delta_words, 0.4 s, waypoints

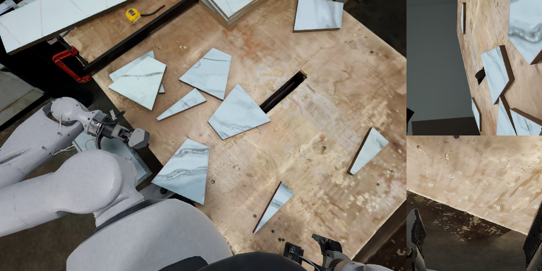R 327 604 -206, 9 100 -4, 30 1 95, 95. L -174 607 114, 89 28 -36, -27 96 8, 121. Camera 755, 0 97 24, 100 0 0

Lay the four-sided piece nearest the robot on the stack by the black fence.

R right 0 tipaway 0 close 1 L left 49 down 103 near 53 tipaway 1 ccw 10 tipright 1
